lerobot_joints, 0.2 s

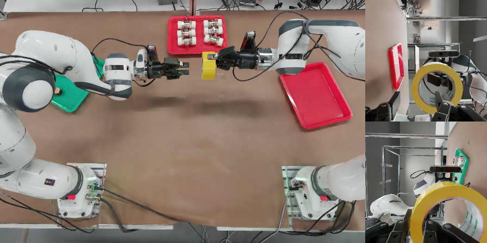R joints 13 12 12 -131 111 108 -58, 454 -60 308, 2 100 0, 0 0 -100, 19. L joints -12 27 -17 -124 -113 109 67, 464 33 227, 3 -100 0, 0 0 100, 52. Camera -53 32 1047, 32 2 -95, 0 -100 -2
{"right_j1.pos": 13.4, "right_j2.pos": 11.9, "right_j3.pos": 12.1, "right_j4.pos": -131.4, "right_j5.pos": 110.8, "right_j6.pos": 107.8, "right_j7.pos": -57.7, "right_grip.pos": 23, "left_j1.pos": -11.6, "left_j2.pos": 26.7, "left_j3.pos": -16.6, "left_j4.pos": -124.1, "left_j5.pos": -113.2, "left_j6.pos": 109.0, "left_j7.pos": 67.1, "left_grip.pos": 62}

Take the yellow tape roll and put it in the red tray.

{"right_j1.pos": 8.8, "right_j2.pos": -0.3, "right_j3.pos": 7.6, "right_j4.pos": -140.1, "right_j5.pos": 97.3, "right_j6.pos": 109.3, "right_j7.pos": -49.8, "right_grip.pos": 0, "left_j1.pos": -9.0, "left_j2.pos": 23.6, "left_j3.pos": -15.0, "left_j4.pos": -128.6, "left_j5.pos": -109.5, "left_j6.pos": 105.6, "left_j7.pos": 67.0, "left_grip.pos": 62}
